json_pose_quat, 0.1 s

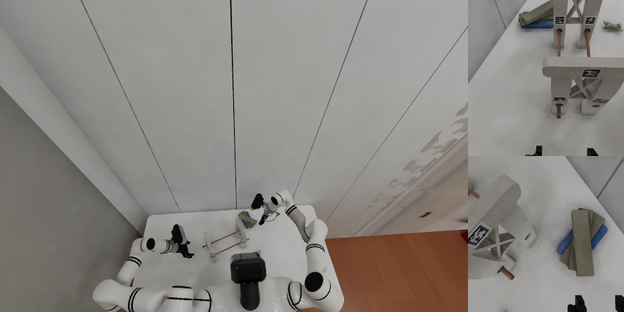R 438 -143 127, 11 17 -98, 85 -53 0, 43. L 297 288 145, 20 -36 -91, -94 -33 -7, 61. Camera -101 45 1355, 66 -3 -75, -8 -100 -2
{"right": {"position": [0.438, -0.143, 0.127], "rotation": [0.048, -0.870, -0.482, -0.091], "gripper": 0.043}, "left": {"position": [0.297, 0.288, 0.145], "rotation": [0.090, 0.793, -0.572, 0.190], "gripper": 0.061}}

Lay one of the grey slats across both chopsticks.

{"right": {"position": [0.441, -0.140, 0.123], "rotation": [0.054, -0.867, -0.485, -0.098], "gripper": 0.044}, "left": {"gripper": 0.062}}
